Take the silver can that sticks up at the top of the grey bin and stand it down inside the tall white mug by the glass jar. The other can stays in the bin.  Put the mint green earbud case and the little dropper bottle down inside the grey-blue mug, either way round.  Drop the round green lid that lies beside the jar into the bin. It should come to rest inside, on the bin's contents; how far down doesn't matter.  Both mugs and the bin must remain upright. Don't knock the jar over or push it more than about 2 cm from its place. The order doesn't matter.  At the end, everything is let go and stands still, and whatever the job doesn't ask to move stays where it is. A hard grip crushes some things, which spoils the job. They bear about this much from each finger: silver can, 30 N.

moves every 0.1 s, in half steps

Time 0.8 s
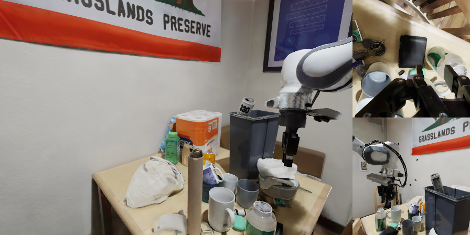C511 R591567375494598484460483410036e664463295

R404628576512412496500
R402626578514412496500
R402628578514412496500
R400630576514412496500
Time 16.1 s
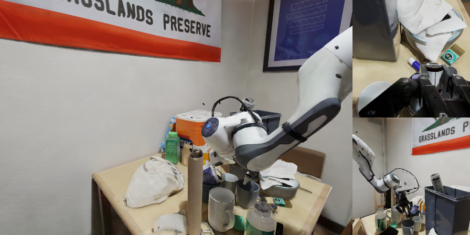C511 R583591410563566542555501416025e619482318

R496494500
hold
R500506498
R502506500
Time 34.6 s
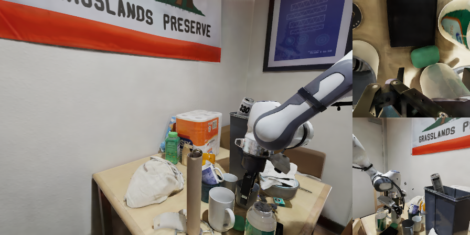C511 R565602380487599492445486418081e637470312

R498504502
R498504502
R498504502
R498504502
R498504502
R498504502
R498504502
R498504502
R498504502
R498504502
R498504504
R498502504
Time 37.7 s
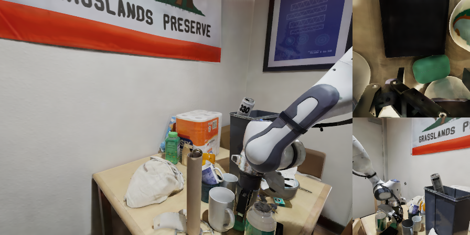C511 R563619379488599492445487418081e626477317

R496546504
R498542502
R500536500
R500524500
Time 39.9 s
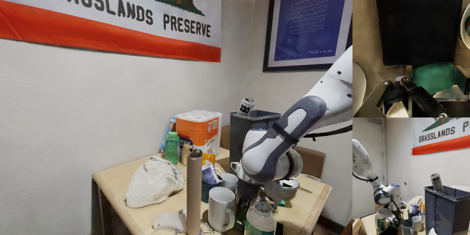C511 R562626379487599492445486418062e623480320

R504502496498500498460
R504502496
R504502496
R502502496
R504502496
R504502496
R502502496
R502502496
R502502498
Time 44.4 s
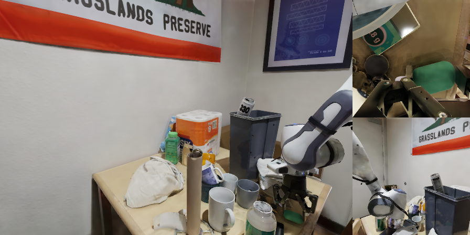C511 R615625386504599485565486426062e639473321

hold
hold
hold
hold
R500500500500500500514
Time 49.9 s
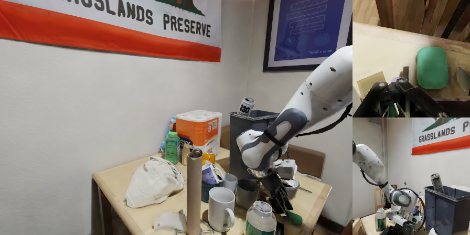C511 R613624386545582464438500422065e616489327

R502504498500500500460
R500504498500500500460
R500502500500500502460
R500502500500500502460
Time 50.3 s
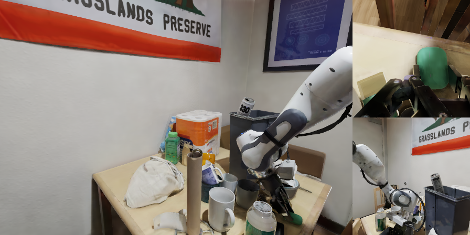C511 R613624386545581464438500422043e616489327

R500502500500500502460
R500502500500500502460
R498486500
R498472502
R494444502
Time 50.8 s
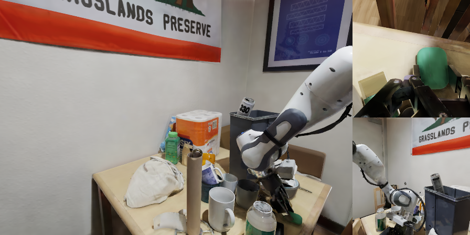C511 R613624386546581464438501422043e616489326

R490418500
R470382498502498506490
R450354494506498510490
R412358490516490526490
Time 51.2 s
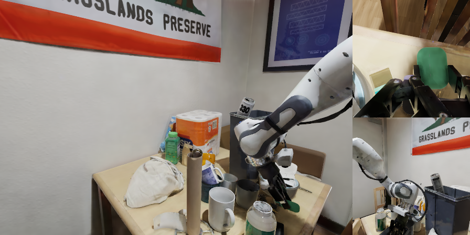C511 R609611388545583466439501421043e620484323

R382370484524484542490
R370402508528480552490
R372434536532476558490
R396466568534476560490
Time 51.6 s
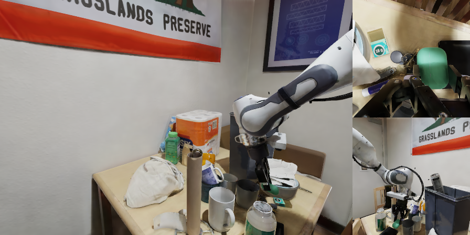C511 R589596393527595484447501415043e628475316

R418486590532474560490
R444498582524478552490
R462502572518482542490
R478498542510488528490
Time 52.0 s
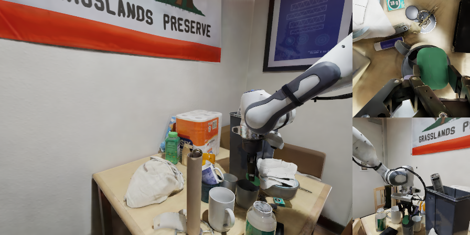C511 R581596406507600498456502410043e631474317

R482498518506492520490
R484498502502494514490
R486498496502496510490
R488498496500496510490
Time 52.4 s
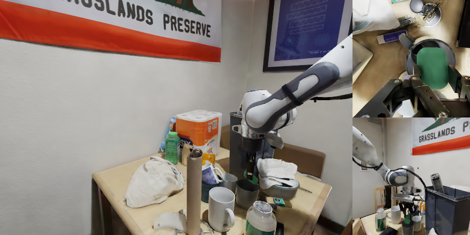C511 R580596408504600500458502409043e632474317

R492498496500498510490
R496498496500498508490
R500496496
R500494494
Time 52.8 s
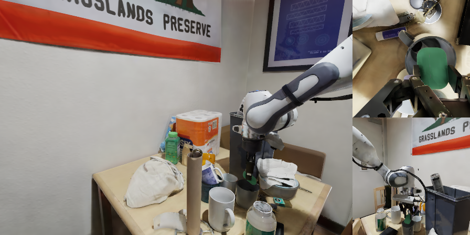C511 R579596408501600500458500409043e632474318

R498492494
R498494496
hold
hold
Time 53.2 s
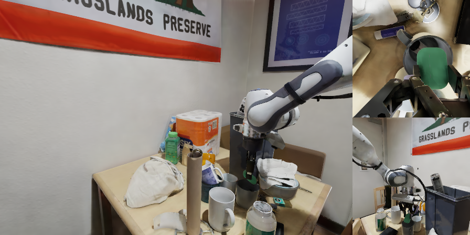C511 R579595408500600500459500409043e633473317

hold
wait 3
R500506504500550500490
R500508504500598498490
R502514506500638498490
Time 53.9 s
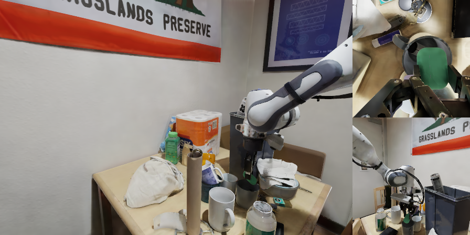C511 R579595407499600499437499422043e633473317

R502518508500650496490
R500518506502616496490
R496528508502572496490
R494538510502538496490
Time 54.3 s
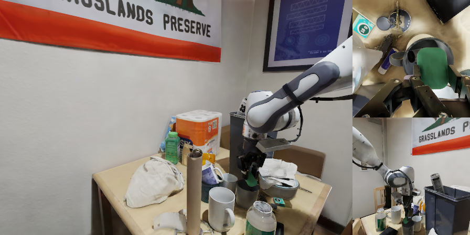C511 R579597407498600499407498464043e632474317

R496546512502520496490
R498550512502512494490
R498552512504508494490
R498552510504506496490
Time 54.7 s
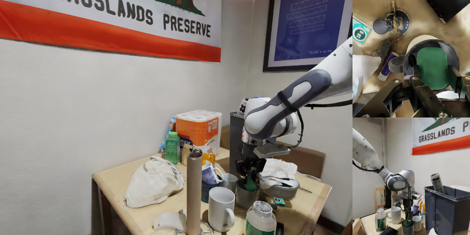C511 R579603408499600499405499469043e628476318

R496550508504504496490
R496548506
R498542504
R498540504
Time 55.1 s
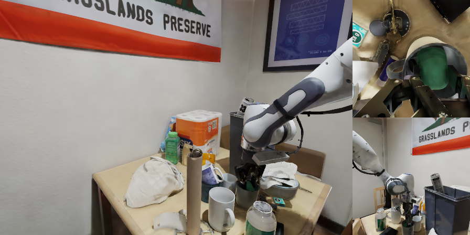C511 R579608407500600500405500470043e626478319

R500528504
R500520506
R498512506
R498508508
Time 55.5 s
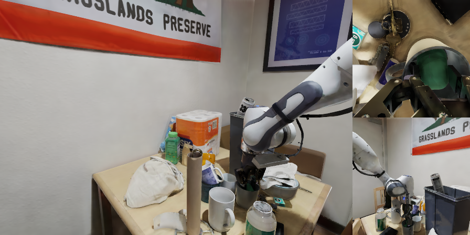C511 R580611407500600500404500470043e625479320

R498508508
R498508508
R498508506
R498506506
R496504506
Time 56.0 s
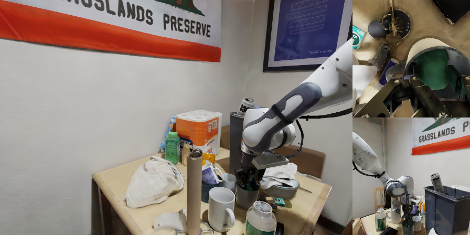C511 R580611407500600500404500471043e624479320

R496500504
R498500504
R498500504
hold
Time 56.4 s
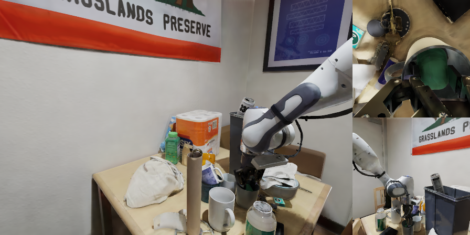C511 R579612408500600501404501470043e624480320

hold
hold
hold
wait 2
R502500500498500500514
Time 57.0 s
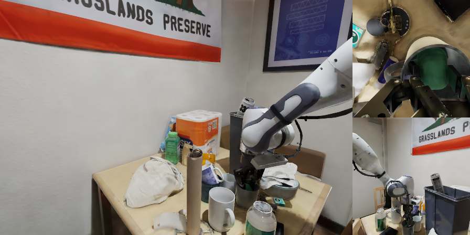C511 R579612408500600501404501470043e624480320

R502500500498500500505
R502500500498500500505
hold
R500500494
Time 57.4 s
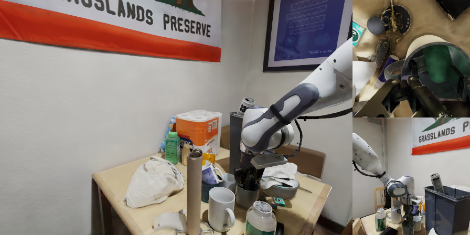C511 R579612409500600501404500471048e624480321

R500500492
R500500492
R500498494
hold
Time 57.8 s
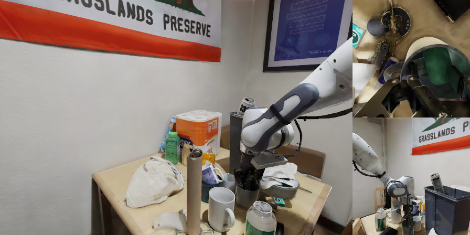C511 R579612408501600500404500470048e624480321

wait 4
R500478498
R500460498
R500432498
R504408498
R508372498
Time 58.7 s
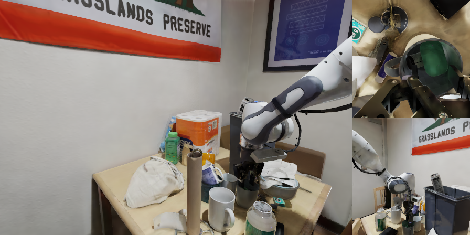C511 R578604409499600499405499469048e627477319

R508346496
R510326494
R510320496
R514320502504504498500
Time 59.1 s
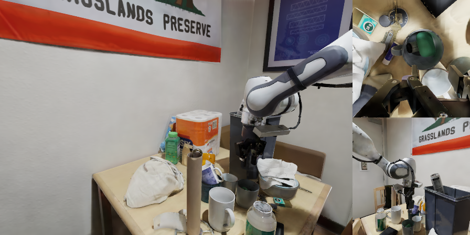C511 R578580409498600499405498468048e637471314

R518326510506504498500
R522330522514502500500
R522334530522502502500
R524338540526500502500
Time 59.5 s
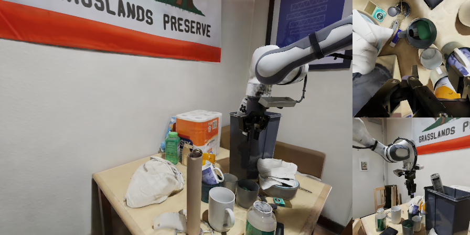C511 R579554413496600505406498467048e646467310

R526342544526500504500
R528346554528500504500
R532350564528498506500
R536358580530498506500
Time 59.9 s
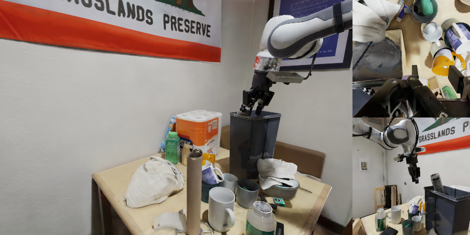C511 R582530421490598518406497465048e653465308

R540364592530496504500
R542382600528496502500
R540396604526494502500
R532424594520496500500
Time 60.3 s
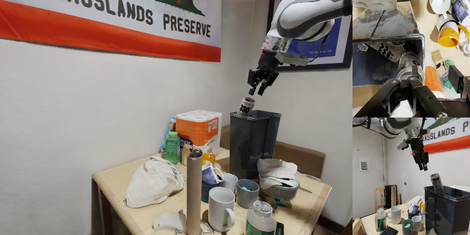C511 R589511434485594530408497462048e655465308

R520448584516498500500
R506476562510498498500
R498494544508500496500
R494502530504500496500
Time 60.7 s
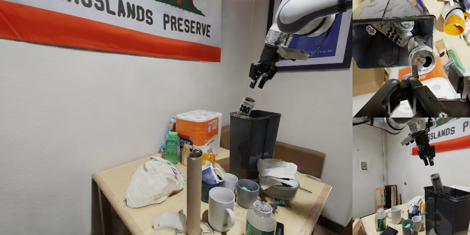C511 R591506440484593534408498461048e653466310

R494504522
R496504520
R498504518
R498504514
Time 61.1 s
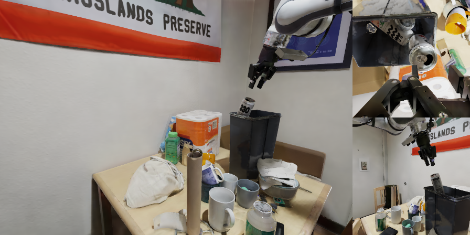C511 R591506442484592535408499461048e651466311

R496502510
R496500506
hold
hold
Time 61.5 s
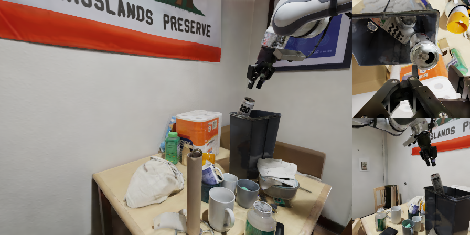C511 R591506443485592535408500461048e650467312

hold
hold
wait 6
R502510502500500500540
R502520506500500500540
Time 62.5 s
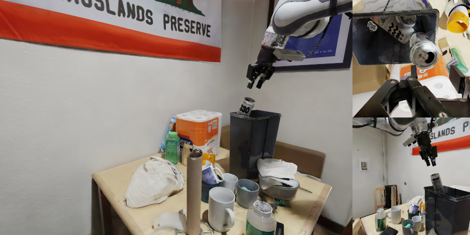C511 R590506443485592535408500461055e650467312

R502528508500500500537
R500536512500502500527
R500542516500502500518
R500546518500502500508
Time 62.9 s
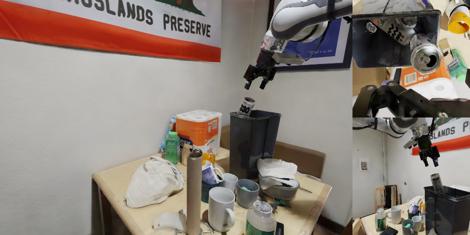C511 R590510444485592535408500461088e649467312

R496558524
R496568528
R496570530
R496566530
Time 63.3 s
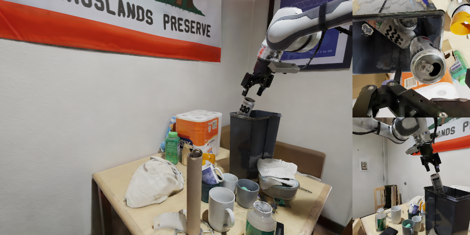C511 R589518447485592535408500462088e647468314

R498556526
R498548524
R500532516
R502520512
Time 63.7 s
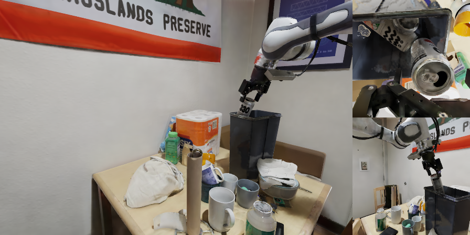C511 R588524449486592535408500462088e645469316

R504512508
R504508506
R504506506
R504506504
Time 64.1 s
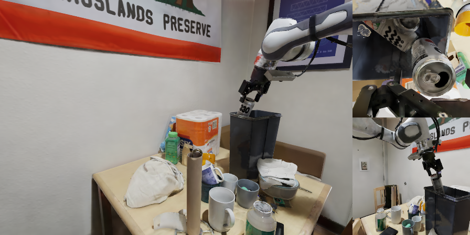C511 R589525450486592535408500462088e645469316

R502506504
R500506502
R496506500
R496502500
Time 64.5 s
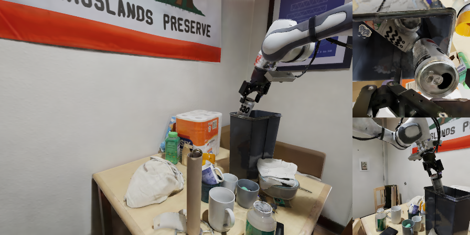C511 R589525450486592535408500462088e645469316

hold
hold
hold
hold
R500498500500500500469
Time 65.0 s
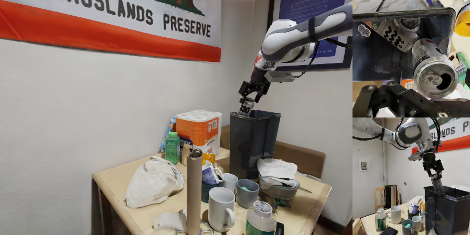C511 R589526450486592535408500462086e645469316

R500498500500500500469
R500498500500500500471
R500498500500500500482
R500498500500500500492
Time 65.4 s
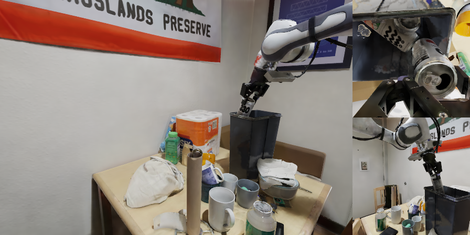C511 R589526450485592535408500462057e645469316

hold
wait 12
R504484494
R508470488
R514440478
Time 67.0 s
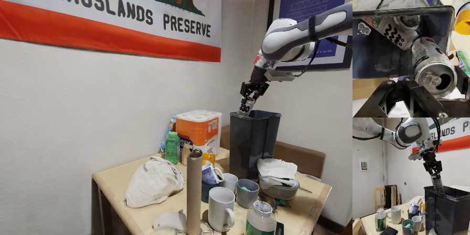C511 R589524451485592536408500462057e645469316

R522416466
R534378448
R542352432
R532360396494504496500
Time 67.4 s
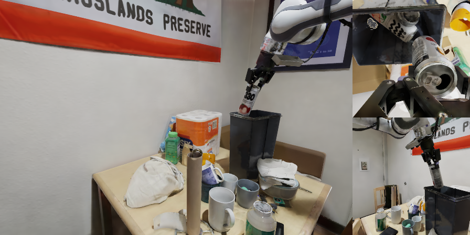C511 R592507446484592536408500460057e650467313

R518376366490510496500
R488442342486516496500
R466500330482520494500
R448562334482522494500
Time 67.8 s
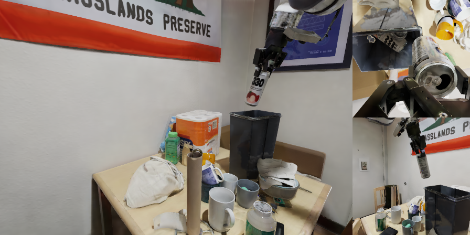C511 R589495425486594531406498465057e658464305

R440602344482522492500
R436628362484520492500
R434638376486518494500
R430642394486522496500
